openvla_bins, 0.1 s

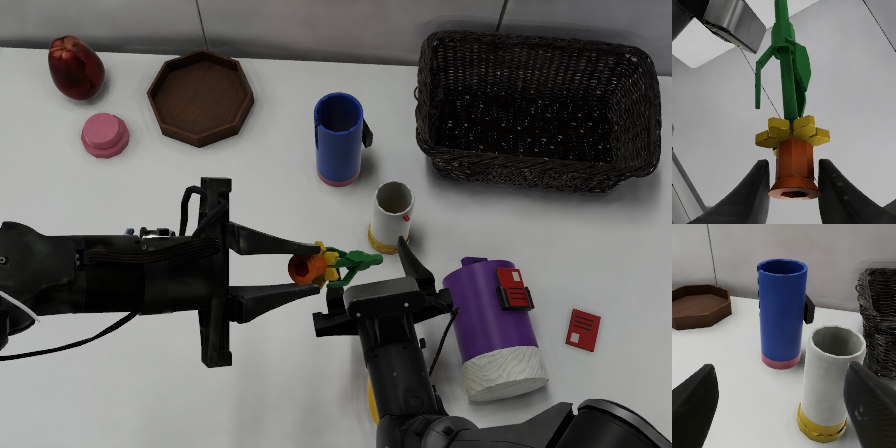R 36 34 880, -18 -80 57, 98 -19 5, 69. L -28 35 647, 91 -3 41, 1 -99 -10, 24. Camera 951, 0 -41 -91

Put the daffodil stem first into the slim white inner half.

129 129 135 124 132 139 179 128 128 128 128 128 128 35
